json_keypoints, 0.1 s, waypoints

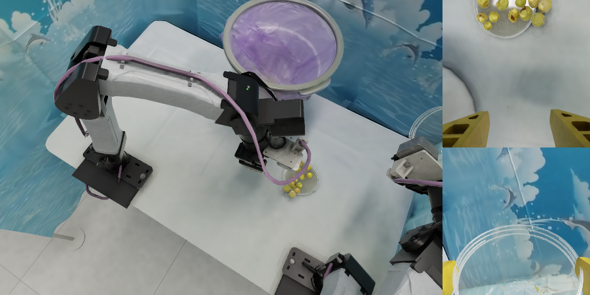R 274 -313 312, 95 30 -12, 22 -30 93, 93. L 173 -42 139, 16 -25 -95, -99 -7 -15, 48. Camera -99 -69 758, 35 18 -92, 49 -87 1
{"right": {"points": [160.5, -348.8, 326.9, 261.7, -295.6, 259.6, 286.3, -329.7, 364.6]}, "left": {"points": [154.1, -12.3, 253.3, 139.8, -44.7, 133.8, 206.5, -40.0, 143.7]}}

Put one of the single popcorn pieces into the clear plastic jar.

{"right": {"points": [158.8, -351.8, 313.6, 261.1, -295.6, 253.8, 280.8, -324.7, 353.4]}, "left": {"points": [162.1, -41.7, 246.3, 145.9, -72.7, 126.6, 212.4, -73.6, 136.8]}}
